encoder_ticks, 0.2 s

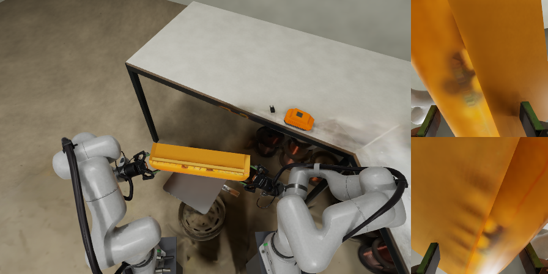R joints 99 -71 -145 -140 48 103 -39, 340 -184 993, 27 83 49, -56 54 -62, 91. L joints 21 48 10 -122 -75 65 36, 433 262 996, 15 -95 26, 71 29 65, 91. Camera -178 22 2120, 55 -2 -83, -5 -100 -2
3170,1236,404,453,2598,3219,1609,91,2290,2599,2157,660,1198,2789,2456,91

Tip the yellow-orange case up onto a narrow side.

3171,1268,469,421,2715,3285,1706,91,2239,2513,2154,611,1130,2860,2287,91
